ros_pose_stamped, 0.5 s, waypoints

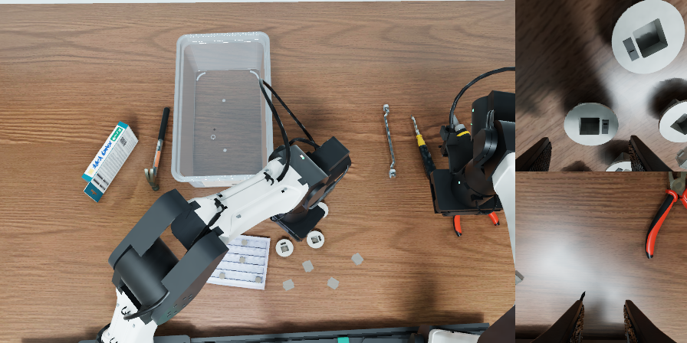R 246 -290 142, -1 1 -100, 4 -100 -1, 26. L 247 -27 32, -3 2 -100, -66 -75 0, 48. Camera 24 4 926, 34 3 -94, 0 -100 -3
right_pose: {position: {x: 0.2456, y: -0.2900, z: 0.1423}, orientation: {x: -1.000, y: -0.019, z: 0.006, w: 0.004}}
right_gripper: {position: 0.0262}
left_pose: {position: {x: 0.2471, y: -0.0265, z: 0.0317}, orientation: {x: -0.935, y: 0.354, z: 0.019, w: 0.005}}
left_gripper: {position: 0.0485}

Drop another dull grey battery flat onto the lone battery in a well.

right_gripper: {position: 0.0254}
left_pose: {position: {x: 0.1478, y: 0.0296, z: 0.0500}, orientation: {x: -0.994, y: 0.106, z: 0.000, w: -0.009}}
left_gripper: {position: 0.0489}
